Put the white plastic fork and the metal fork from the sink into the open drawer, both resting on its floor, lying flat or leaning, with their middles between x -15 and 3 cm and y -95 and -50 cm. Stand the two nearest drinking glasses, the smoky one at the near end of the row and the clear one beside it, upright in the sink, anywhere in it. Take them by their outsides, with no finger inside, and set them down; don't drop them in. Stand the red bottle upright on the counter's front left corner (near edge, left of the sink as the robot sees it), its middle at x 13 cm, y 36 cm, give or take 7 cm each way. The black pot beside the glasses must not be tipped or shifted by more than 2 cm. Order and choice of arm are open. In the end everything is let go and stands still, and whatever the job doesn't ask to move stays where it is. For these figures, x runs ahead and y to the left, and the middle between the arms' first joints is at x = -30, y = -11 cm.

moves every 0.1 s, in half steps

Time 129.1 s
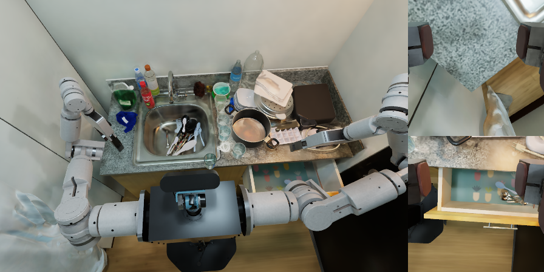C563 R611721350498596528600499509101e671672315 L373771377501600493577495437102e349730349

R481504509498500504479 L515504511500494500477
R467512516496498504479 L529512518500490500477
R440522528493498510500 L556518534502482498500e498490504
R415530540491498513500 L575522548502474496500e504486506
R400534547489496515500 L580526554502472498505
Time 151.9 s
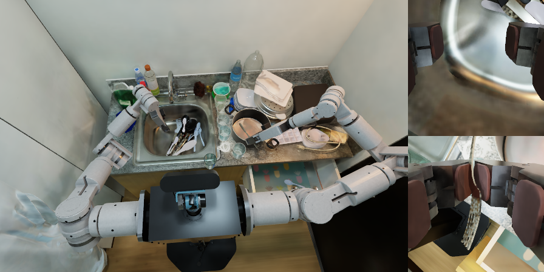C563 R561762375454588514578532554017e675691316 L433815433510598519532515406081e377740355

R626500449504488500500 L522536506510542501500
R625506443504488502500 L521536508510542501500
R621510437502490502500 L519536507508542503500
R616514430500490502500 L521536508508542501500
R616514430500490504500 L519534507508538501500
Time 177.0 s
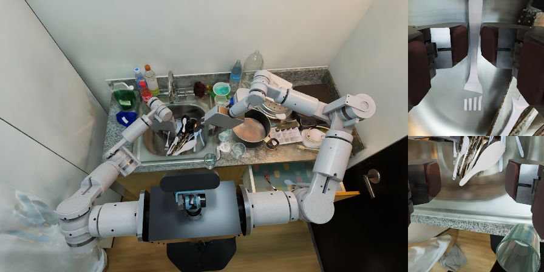C563 R497765394454588515588547495081e628676362 L435843423500600505600500492024e387749351

hold
L500502500
L500502500500500500505
L500502500500500500505
L500502500500500500488
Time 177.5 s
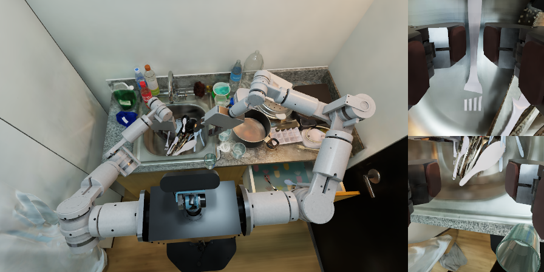C563 R497765394454588515588547495081e628676362 L435843423500600505600500492029e387749351

L500500500500500500487
hold
hold
hold
hold
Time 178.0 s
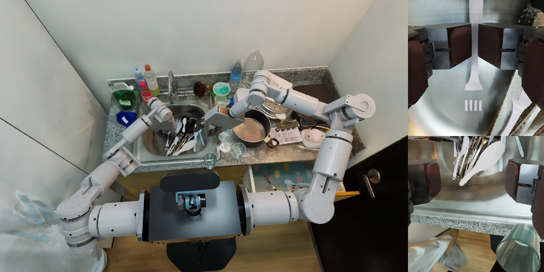C563 R497765394454588515588547495081e628676362 L435843423500600505600500492014e387749351

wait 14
L500492500
L500484500
R480508500502502502500 L498474502500506500500
R462516503506504506500 L496464502500510500500
R434528503507508511500 L494458504500512500500
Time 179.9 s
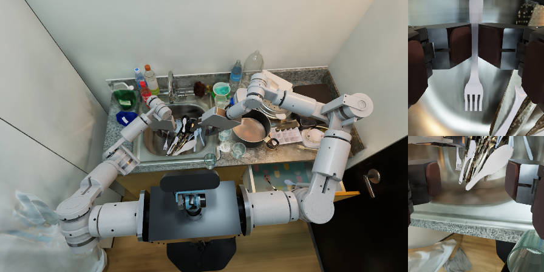C563 R491767395452585520586551493081e625677363 L434839422500600504599501486014e386747352

R411540505509512515500 L492456505500514500500
R396548502511512517500 L492456505502514500500
R388550502511514517500 L492456503502514500500
R386550499513512517500 L492456503500512500500
R384550499513512517500 L494454506500512500500
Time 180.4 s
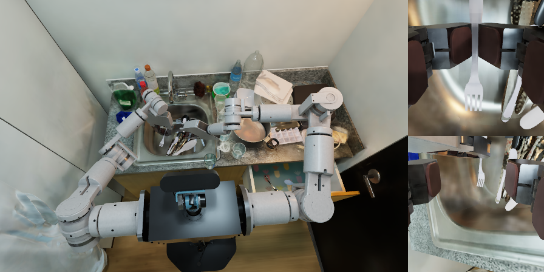C563 R465777398443574535576564487081e608679369 L432828423500600504597501474014e384742355

R389556504511510519500 L492454503502514500500
R394562502511508519500 L492456503502514500500
R415568506509504519500 L492456505500514500500
R431570507505498518500 L492454503500514500500
R457570515503496516500 L494462504500510500500
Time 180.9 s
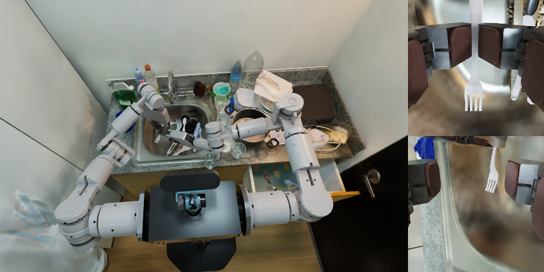C563 R440793402433559545562578489081e588700374 L430816423501600504592501461014e382735357

R469566518503494516500 L496470504500508500500
R483550513501496512500 L498482502
R493536510500498506500 L498496502
R496518506
R500506502
